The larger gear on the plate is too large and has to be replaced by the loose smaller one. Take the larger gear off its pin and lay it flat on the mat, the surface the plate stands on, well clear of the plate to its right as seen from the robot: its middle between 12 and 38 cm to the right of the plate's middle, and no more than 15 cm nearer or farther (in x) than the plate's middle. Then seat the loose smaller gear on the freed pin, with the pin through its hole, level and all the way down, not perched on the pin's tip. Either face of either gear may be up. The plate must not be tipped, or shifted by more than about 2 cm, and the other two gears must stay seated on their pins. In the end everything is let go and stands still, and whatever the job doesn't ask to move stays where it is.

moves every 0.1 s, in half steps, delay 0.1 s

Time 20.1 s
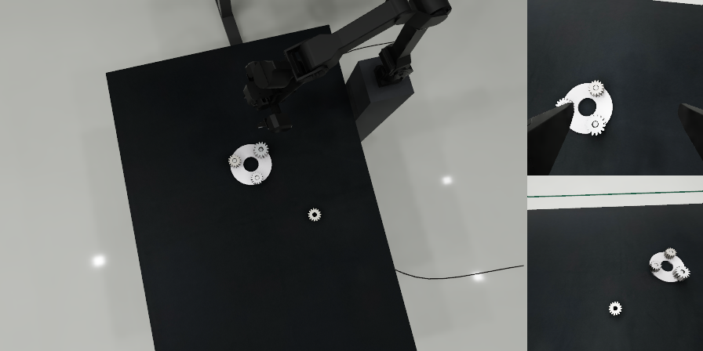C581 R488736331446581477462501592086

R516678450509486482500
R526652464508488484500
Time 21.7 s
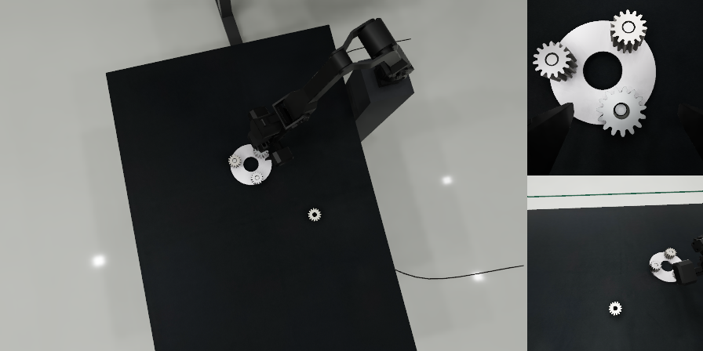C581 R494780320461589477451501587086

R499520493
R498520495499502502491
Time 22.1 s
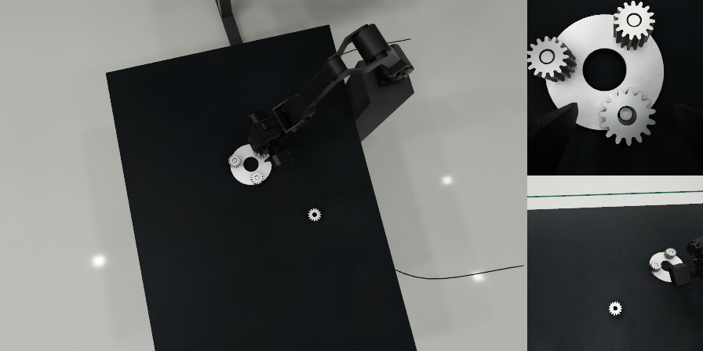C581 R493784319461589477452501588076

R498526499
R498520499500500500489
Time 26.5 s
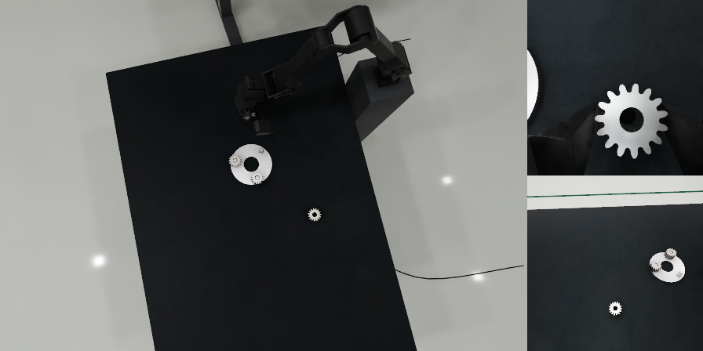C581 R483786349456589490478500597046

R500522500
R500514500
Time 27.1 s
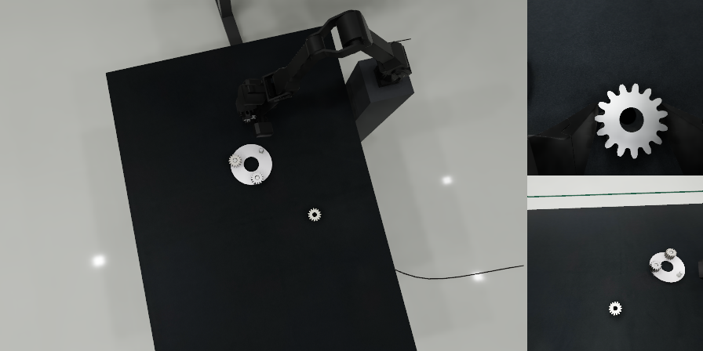C581 R483791349456589490477500597046

R500500500499500502523
R500502500500500500522
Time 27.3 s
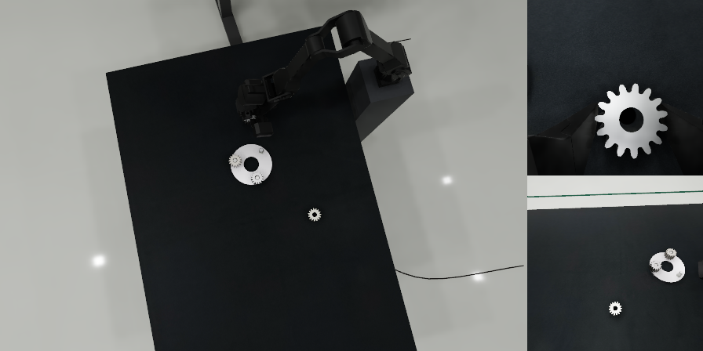C581 R483791349456589490478500597055

hold
hold
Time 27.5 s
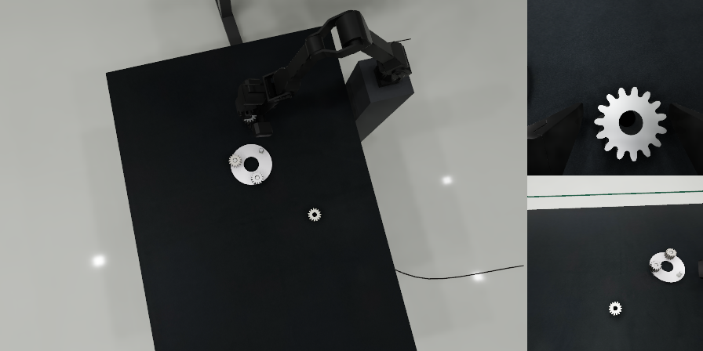C581 R482791349455589490478500597069

hold
hold
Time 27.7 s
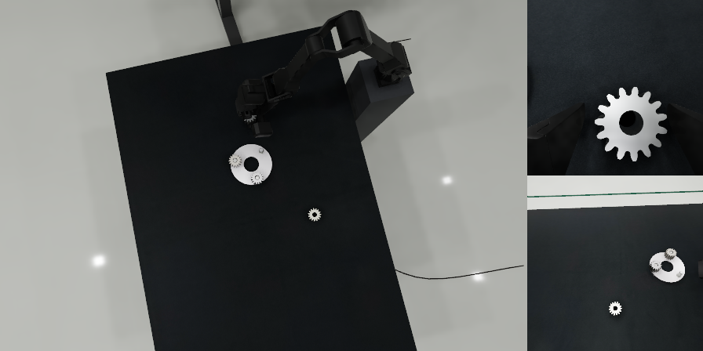C581 R482791349456589490477500597067

hold
R502488501
R502476501
R500470500
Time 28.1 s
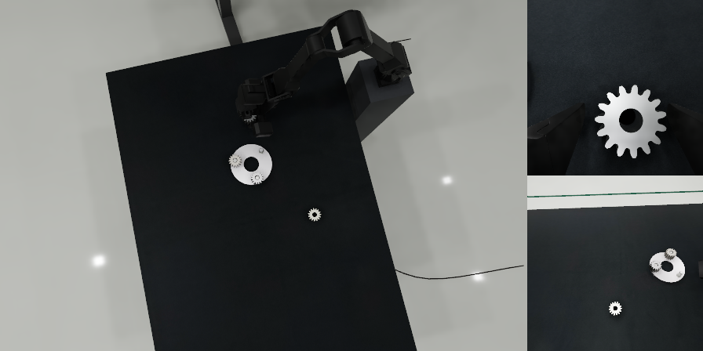C581 R483790349456589490477500597067

R501470498
R502470501
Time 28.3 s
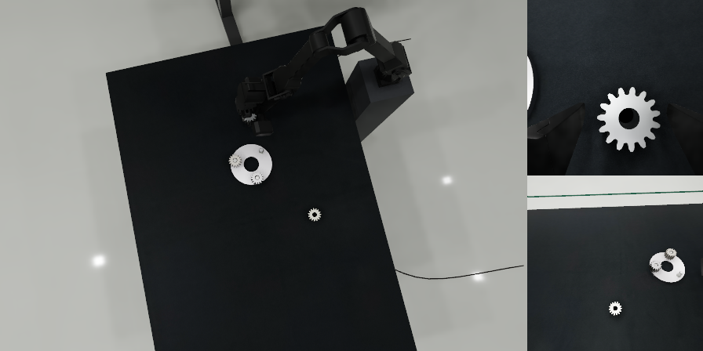C581 R483786349456589490477500597067

R500468500
R500470500
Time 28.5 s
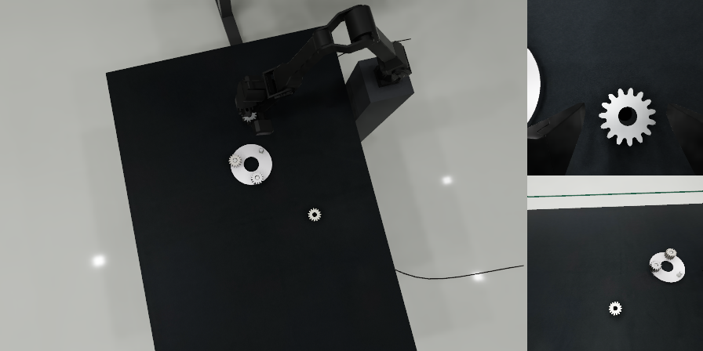C581 R483784349456589490477500597067

R498472499
R500484500
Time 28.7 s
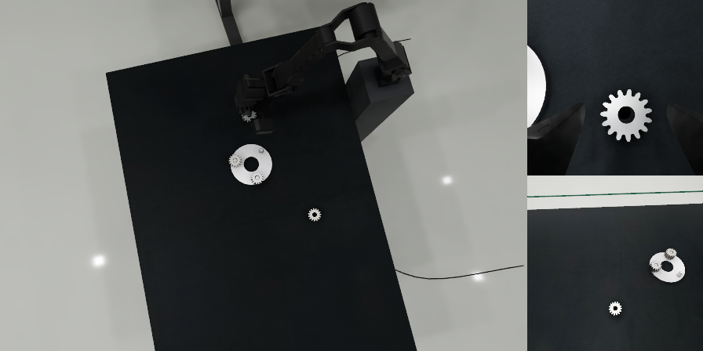C581 R483781349456589490477500597067

R499494502
hold
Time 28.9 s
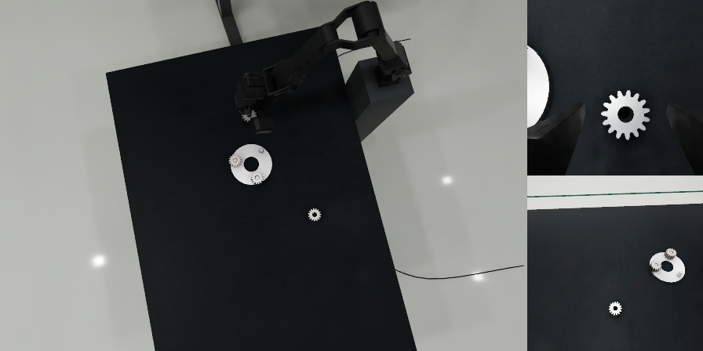C581 R483780349456589490477500597067

hold
R501500485500496500500
R507500450500486500500
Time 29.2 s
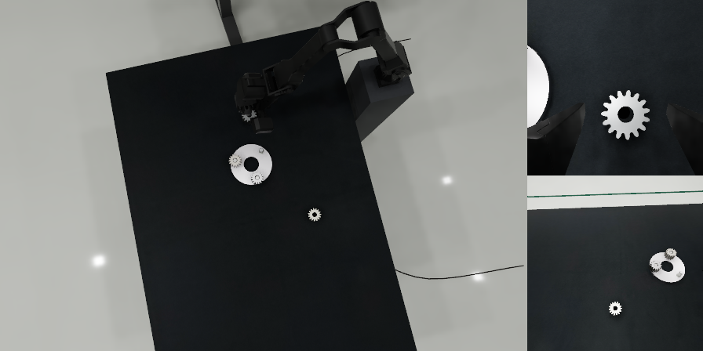C581 R483780349456589490477500597067

R518500400499474502500
R537504356499462502500
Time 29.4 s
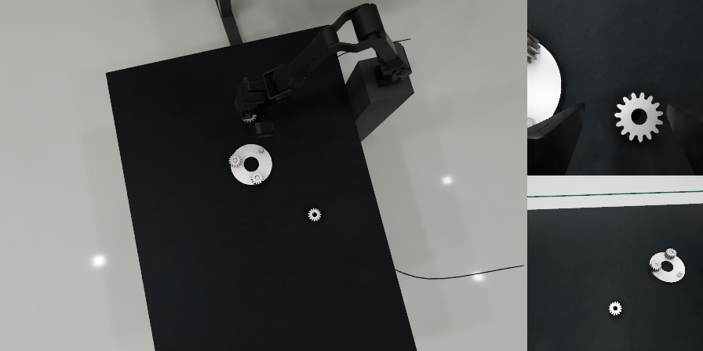C581 R484780340457589486469500595067

R560506322500454500500
R585506303500448500500
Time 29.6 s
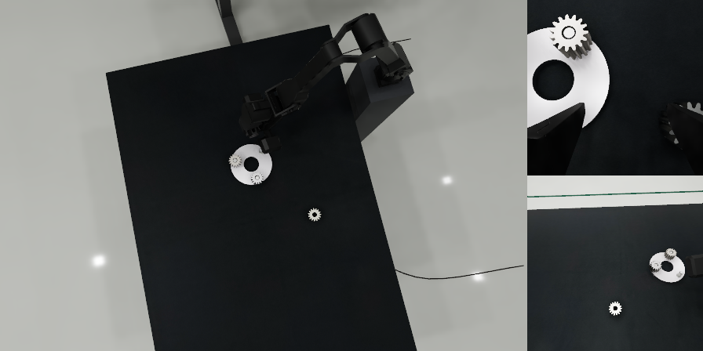C581 R488781327459589481458500591067

R609506299500444500500
R634508307500442500500
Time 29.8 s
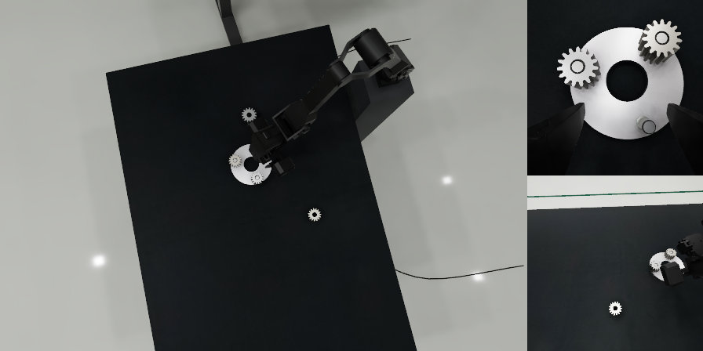C581 R500782303464589472438500579067

R647506327500446500500
R650506353500450500500
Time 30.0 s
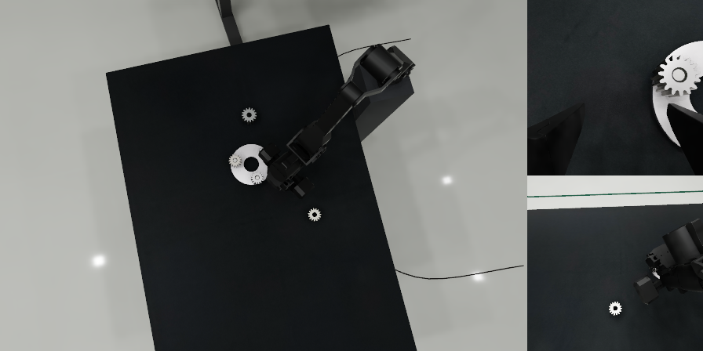C581 R511782289469589467427500568067

R637506384500458500500
R609506417500468500500
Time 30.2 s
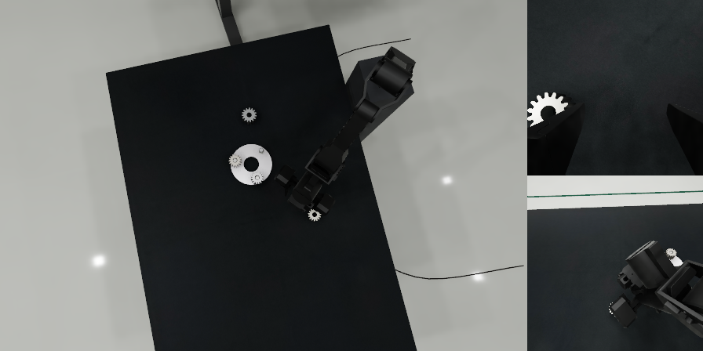C581 R525783276475589462416500555067

R567504453500480500500
R526500484500492500500
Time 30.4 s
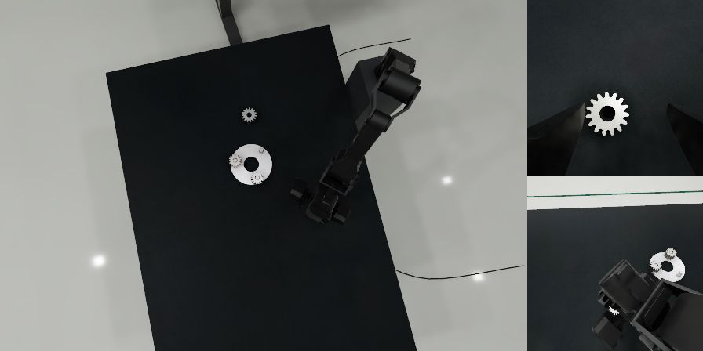C581 R535784269479589460411500546067

hold
hold
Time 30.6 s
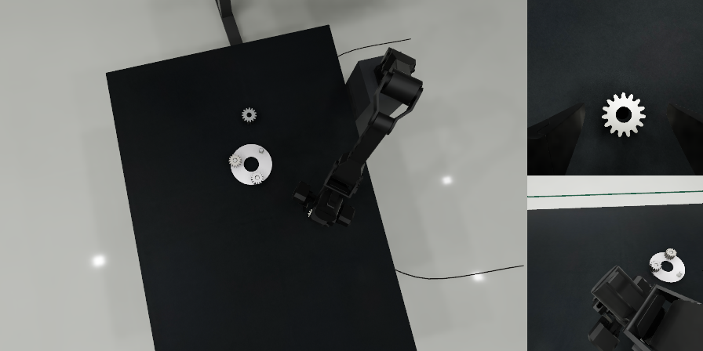C581 R537784267480589459410500544067

hold
hold
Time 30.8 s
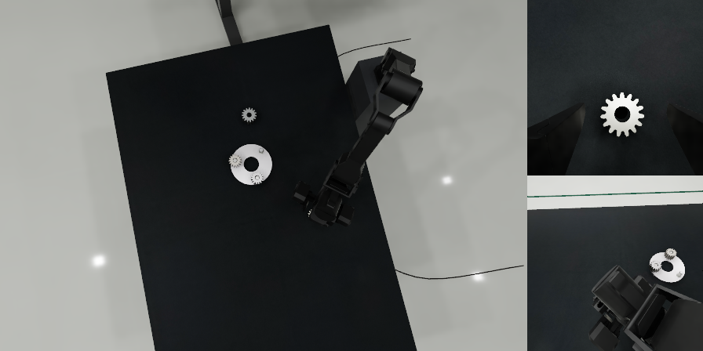C581 R537784268480589460410500545067

R501510498500500500496
R501524498
R504532497
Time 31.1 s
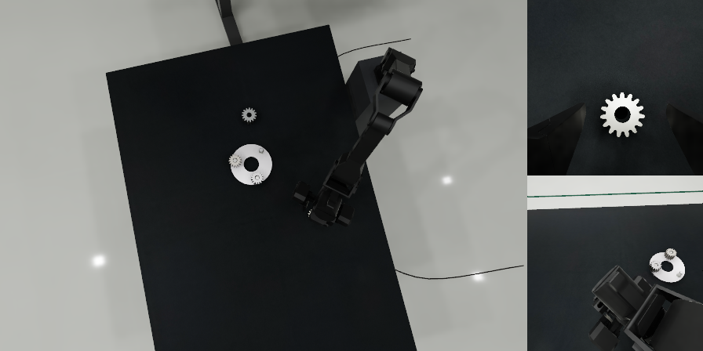C581 R537785268480589460410500545063

R506530496
R505530498
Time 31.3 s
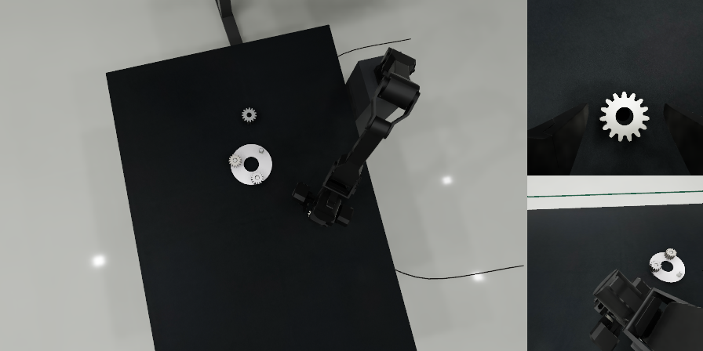C581 R537788267480589459410500544062

R503522499500500500496
R502516501
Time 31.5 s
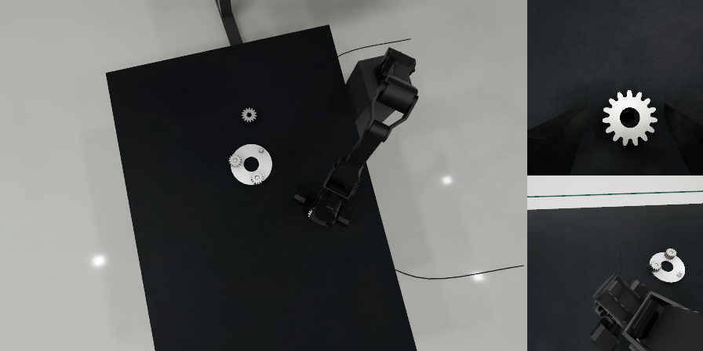C581 R538791267481589459410500544062

R500508500500500500460
R500504500500500500460
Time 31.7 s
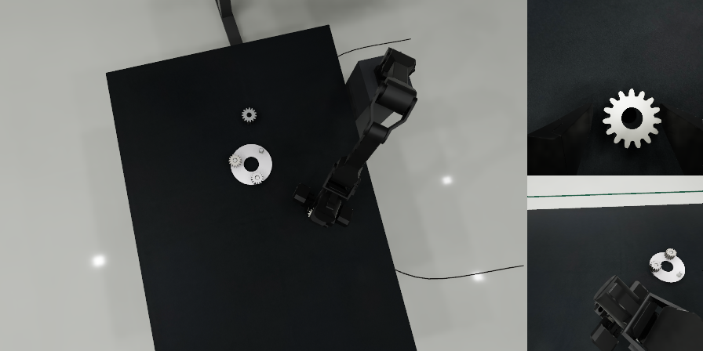C581 R538792267480589459410500544044

R502502501500500500460
R502500501500500500464
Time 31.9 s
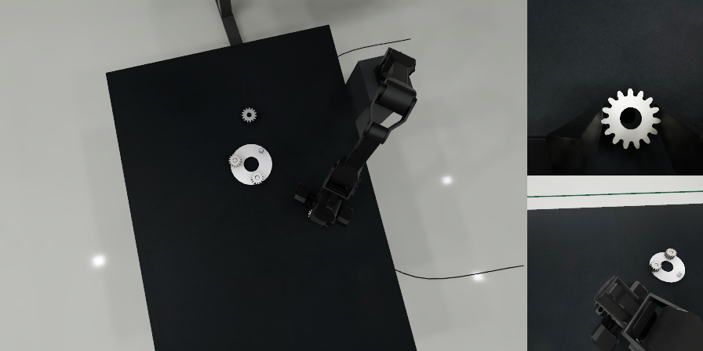C581 R538792267480589459410500544037

R502502501500500500464
R501500498500500500464
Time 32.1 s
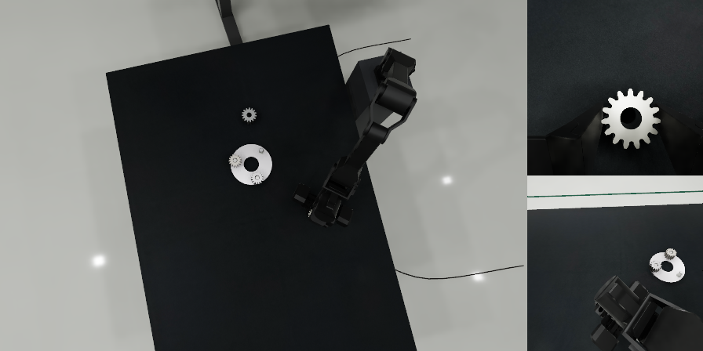C581 R538792267480589459410500544037

R500490500
R500476500
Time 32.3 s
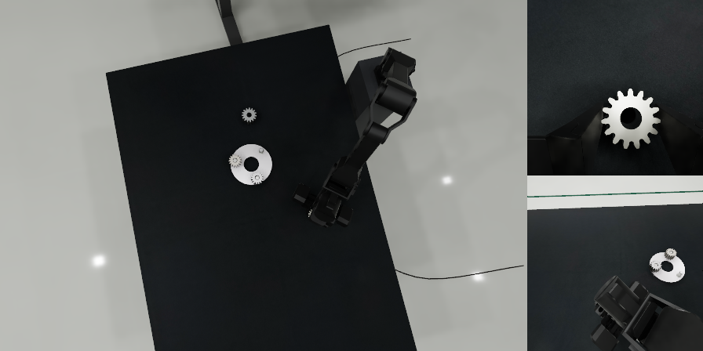C581 R538792267480589459410500544037

R499470502
R498466499
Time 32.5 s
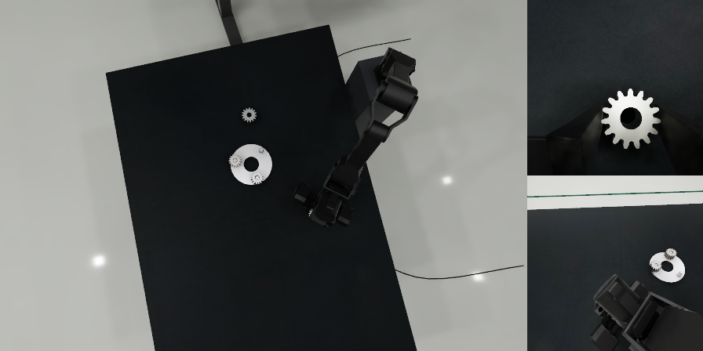C581 R538789267480589460410500544037

R500468500
R500468500
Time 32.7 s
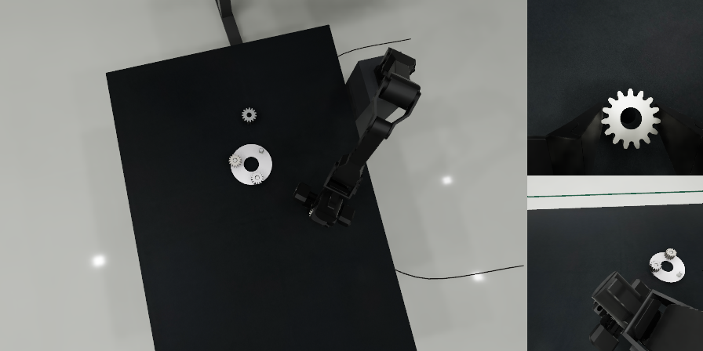C581 R538787267481589460410500544037

R501466498
R500466500
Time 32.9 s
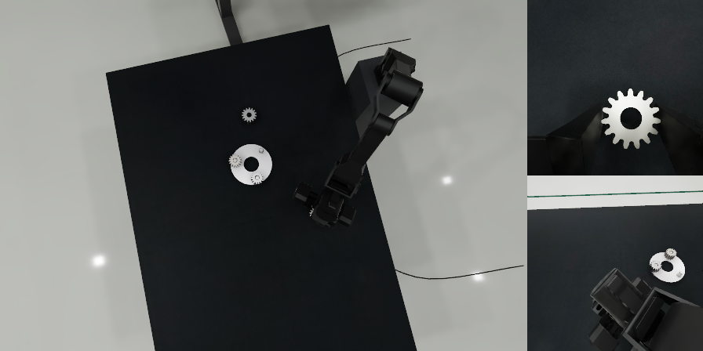C581 R538784268481589460410500544037

R498476499
R499488497
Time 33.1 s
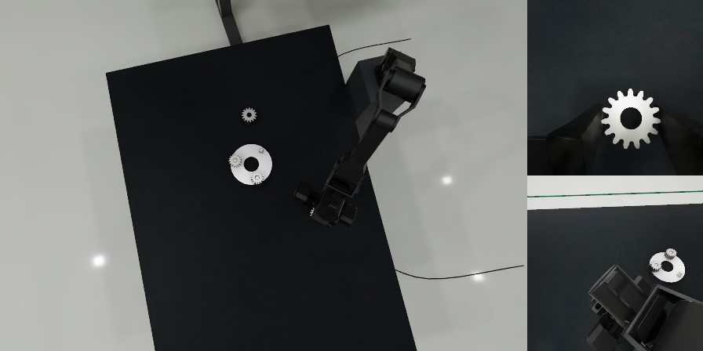C581 R538781268481589460410500544037

R499496497
R498496499
